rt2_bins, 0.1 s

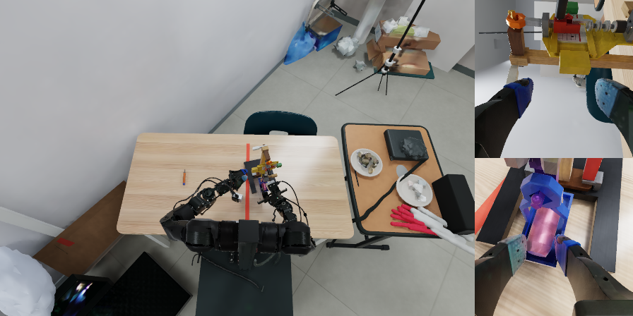R 334 -95 35, 73 41 -55, 48 -88 -2, 25. L 326 9 226, 57 -82 0, -3 -2 -100, 57. Camera -160 24 1328, 46 2 -89, 4 -100 0

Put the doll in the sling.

0 128 128 128 128 128 128 255 128 128 128 128 128 128 100
